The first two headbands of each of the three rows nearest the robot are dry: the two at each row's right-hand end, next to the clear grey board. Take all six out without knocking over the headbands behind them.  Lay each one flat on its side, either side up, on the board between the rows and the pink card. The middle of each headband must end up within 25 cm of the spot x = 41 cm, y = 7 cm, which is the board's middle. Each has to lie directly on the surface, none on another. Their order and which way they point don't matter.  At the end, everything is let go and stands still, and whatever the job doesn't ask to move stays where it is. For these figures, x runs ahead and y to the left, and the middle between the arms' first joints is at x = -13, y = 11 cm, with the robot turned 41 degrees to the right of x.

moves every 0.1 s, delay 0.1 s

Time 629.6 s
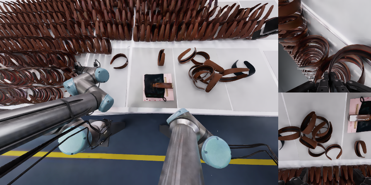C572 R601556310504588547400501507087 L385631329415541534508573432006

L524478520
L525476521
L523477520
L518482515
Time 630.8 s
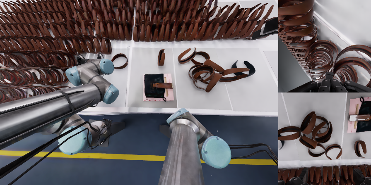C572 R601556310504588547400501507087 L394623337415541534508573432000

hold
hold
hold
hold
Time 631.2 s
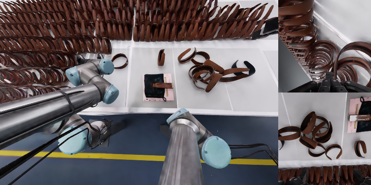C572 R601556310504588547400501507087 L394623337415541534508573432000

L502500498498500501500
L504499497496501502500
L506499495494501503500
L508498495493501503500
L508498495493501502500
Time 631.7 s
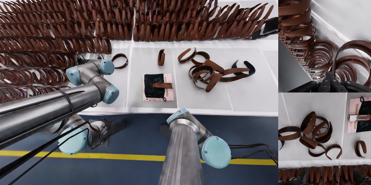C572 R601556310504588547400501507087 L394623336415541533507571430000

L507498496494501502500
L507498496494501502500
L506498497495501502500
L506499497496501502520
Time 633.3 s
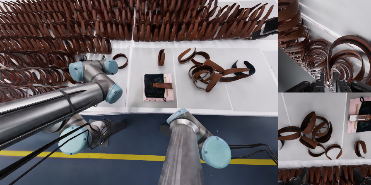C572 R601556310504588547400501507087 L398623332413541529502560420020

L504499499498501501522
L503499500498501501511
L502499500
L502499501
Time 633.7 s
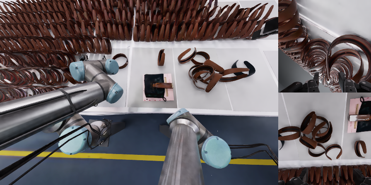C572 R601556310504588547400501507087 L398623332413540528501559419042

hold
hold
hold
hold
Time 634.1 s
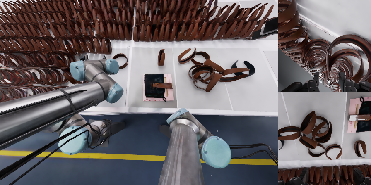C572 R601556310504588547400501507087 L399622332413540528500558419042

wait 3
L496504503
L492508506
L489511509499500500500
L486513511
L484514511
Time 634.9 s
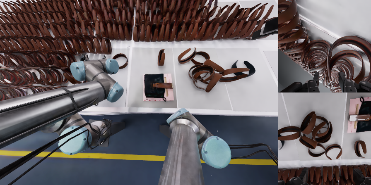C572 R601556310504588547400501507087 L398624333413540529500558419042

L483514511
L482515510
L483513508
L483513508499500501488
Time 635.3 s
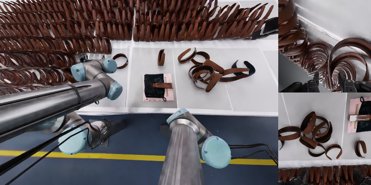C572 R601556310504588547400501507087 L394627336413541528500557418042

L483513508499500501488
L484512507499500501488
L486510506
L488509505500500500480
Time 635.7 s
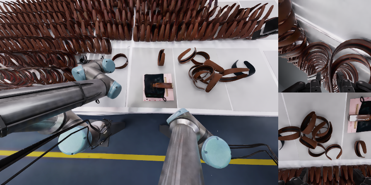C572 R601556310504588547400501507087 L390630338413540528500557418032

L492506503500500500470
L495503502500500500470
L497501501500500500470
L498500501500500500481
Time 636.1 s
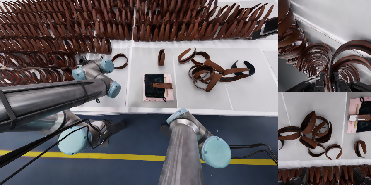C572 R601556310504588547400501507087 L389632339413540528500557418012

L502496505500500500494
L506492510500500500495
L512484519500500500495
L517478526
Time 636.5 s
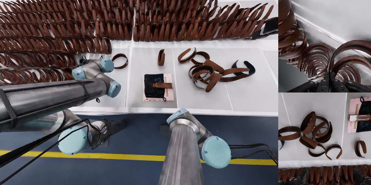C572 R601556310504588547400501507087 L389631340413540528500557418005

L518477527
L517478526
L513483520
L510488514
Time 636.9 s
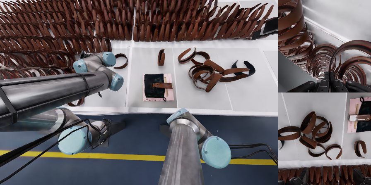C572 R601556310504588547400501507087 L393626347413540528500557418005

L506492508
L503495504
L502498502
hold
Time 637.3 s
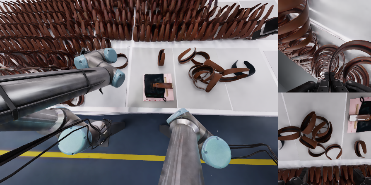C572 R601556310504588547400501507087 L395624349413540528500557418005

hold
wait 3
L501501505501499494495
L502501509502498487495
L504502515503497480495
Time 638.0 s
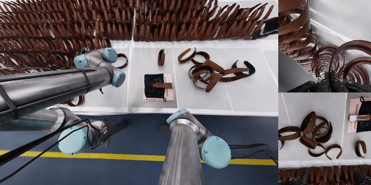C572 R601556310504588547400501507087 L395624350413541528501557418004

L505503519504497474495
L506505521504497471495
L506507522505497469495
L506510522505497468495
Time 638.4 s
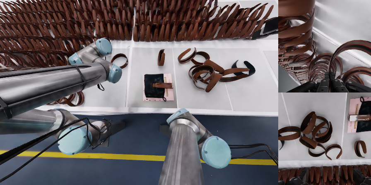C572 R601556310504588547400501507087 L396625353422557527514557419004

L506512521505497467495
L506515519505496467496
L506516518505496467496
L505518516505496467496
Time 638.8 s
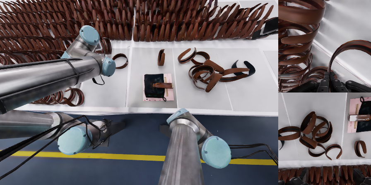C572 R601556310504588547400501507087 L398628358439575527532554422004

L505520515505497467496
L505520514505497467496
L505521513505497467496
L505521513505497467496
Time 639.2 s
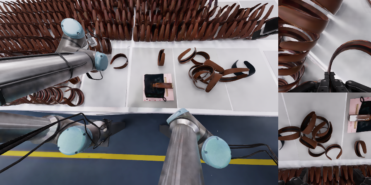C572 R601556310504588547400501507087 L399633362461588528549546426004

L504521512505496467496
L504521511505496467496
L504521511505496467496
L504521510505496467496
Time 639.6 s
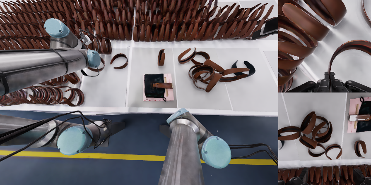C572 R601556310504588547400501507087 L400639364486594531562533429004

L503521509505496467495
L503521508505496468496
L502522507505496468496
L502522505505497468496
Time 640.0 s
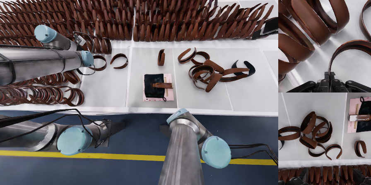C572 R601556310504588547400501507087 L401644367510593535572517432004

L502522504505497468496
L501522502504497476496
L500523501503498484496
L499523501501499491496
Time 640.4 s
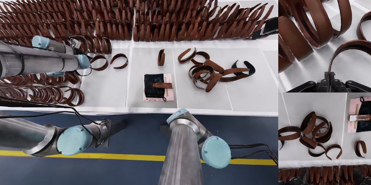C572 R601556310504588547400501507087 L402650368532586539576501435004

L499521500501499496496
L499517500
L499513500
L499508499500500499530
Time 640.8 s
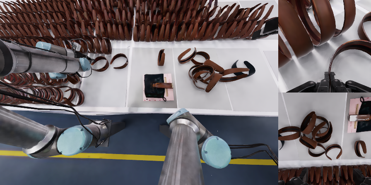C572 R601556310504588547400501507087 L402655368536584540576498435004

L499505498500500500530
L494498493500500500530
L489492488500500500530
L479482478499501504519
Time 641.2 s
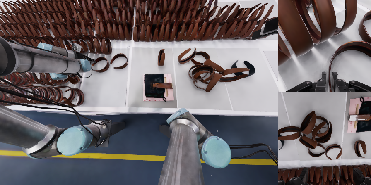C572 R601556310504588547400501507087 L402656368537584540576497435022

L471473470498502508500
L475468460497503515500
L482466452495504520500
L490465446494505525508
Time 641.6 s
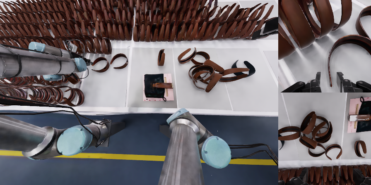C572 R601556310504588547400501507087 L397651361532587538576501434034

L496464443494505527508
L498464441493505529508
L499464440494505529508
L499473448494505527500
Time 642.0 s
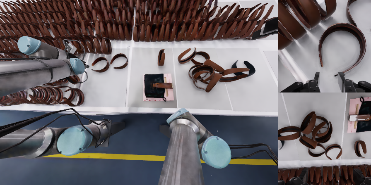C572 R601556310504588547400501507087 L395642348514594532571513431040

L499481456495505525500
L498489464495505523500
L498494469495504521500
L498497472495504521500
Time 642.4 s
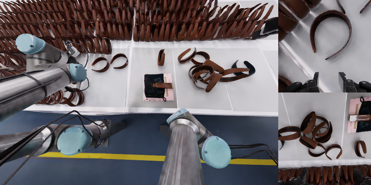C572 R601556310504588547400501507087 L395637337495596527564524427042

L499499473495504520500
L499499474496504520500
L499499474496504520500
L499499474496504520500
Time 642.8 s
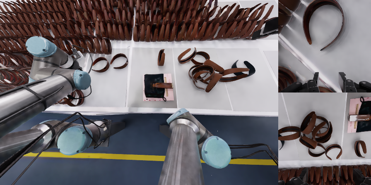C572 R601556310504588547400501507087 L395636331479595524557531424042

L499499474496504520500
L499499474496504520500
L499499475496504520500
L499499475496504520500
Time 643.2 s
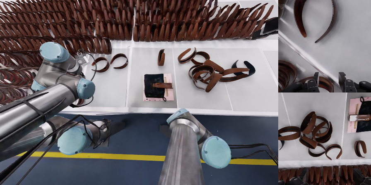C572 R601556310504588547400501507087 L395636324465591521549537421042

L499499475496503520500
L499499475496503520500
L499499475496504520500
L499499475495504520500
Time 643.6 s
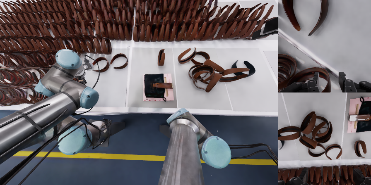C572 R601556310504588547400501507087 L395636318451585519540542418042

L499499475495504520500
L500489466495504522500
L500479456495505525500
L500469448494505527500
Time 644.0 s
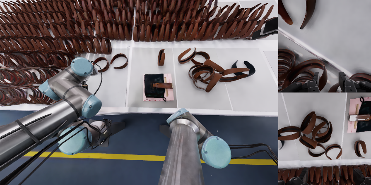C572 R601556310504588547400501507087 L395636312438576517531544415042

L500463442494506528500
L499467451495505524500
L498473462497504520500
L498481477498503513500
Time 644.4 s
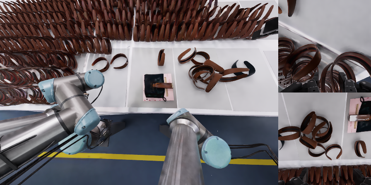C572 R601556310504588547400501507087 L396629299423562516517544412042

L499488487499502508500
L499494494500501504500
L500497497
hold
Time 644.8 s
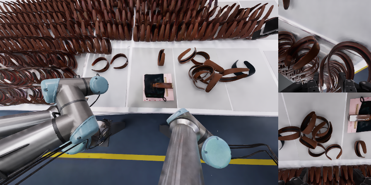C572 R601556310504588547400501507087 L396625295418555517512544411042

hold
hold
hold
hold
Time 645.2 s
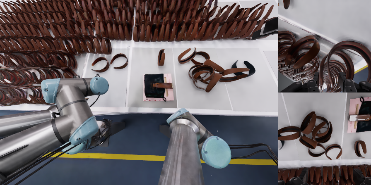C572 R601556310504588547400501507087 L396625294418555517511545411042

L495504501
L491508502
L487512503501500500500
L484515504502500500500
L485514503
L484514504
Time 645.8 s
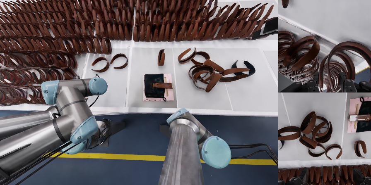C572 R601556310504588547400501507087 L393627295418555518512546412042

L483514504
L482515505
L483514505
L483514505500500501488
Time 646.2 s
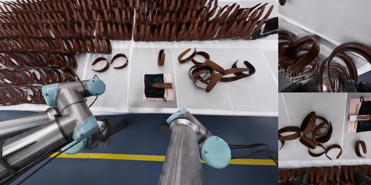C572 R601556310504588547400501507087 L390630296418555518512546412042

L483514505500500501488
L484513504500500501488
L486511504
L488509503500500500480
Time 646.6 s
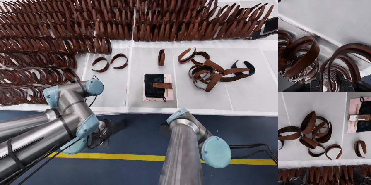C572 R601556310504588547400501507087 L386634297418555518511547412032

L492506502500500500470
L495504501500500500470
L497502501500500500470
L499501500499500501481
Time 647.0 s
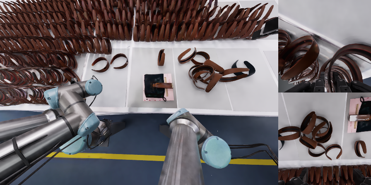C572 R601556310504588547400501507087 L384635298418555519512547412013

L505496501499500501493
L511492502499500501493
L522484505500500500493
L531478506
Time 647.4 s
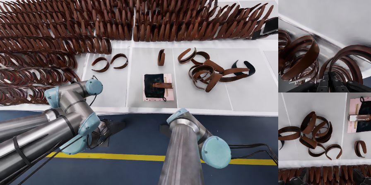C572 R601556310504588547400501507087 L384635298418554518511546412007

L533477507
L532477506
L524482504
L518487503
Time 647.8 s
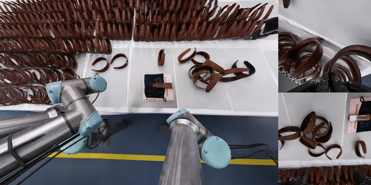C572 R601556310504588547400501507087 L392630300418554518511547412006

L511492502
L506496501
L503498501
L502499501
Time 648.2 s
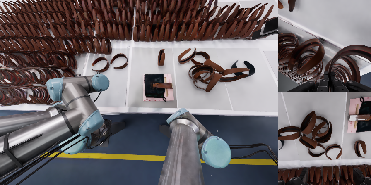C572 R601556310504588547400501507087 L395627300418554518511547412006

hold
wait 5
L505502500500501493494
L511504501500502486494
L517507502500502479494
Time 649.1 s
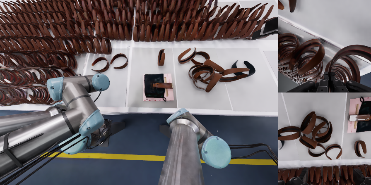C572 R601556310504588547400501507087 L396627300419556519512547412006

L520508502501503474494
L522509503501503471494
L524509503501503469494
L524509503501503469494
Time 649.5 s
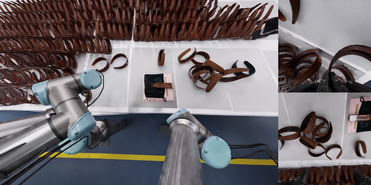C572 R601556310504588547400501507087 L400629301432570520519544412006

L525509503501503468494
L525509504501504468494
L525508504501504468494
L525508504502504468494
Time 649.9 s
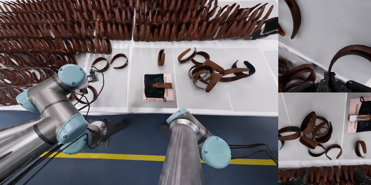C572 R601556310504588547400501507087 L406631302453586522528538412006

L525508504502504469494
L525508504502503469494
L525508504502503469494
L525509504501503469494
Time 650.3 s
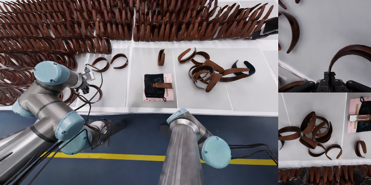C572 R601556310504588547400501507087 L413634302478595524535530411006

L525509504501504468494
L524509503501504468494
L524509503502504468494
L524509503502503468494
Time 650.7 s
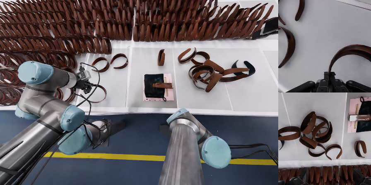C572 R601556310504588547400501507087 L419636303504597524539521410006

L524509503502503469494
L523510503502503469494
L523510503502503469494
L523510503502503468494
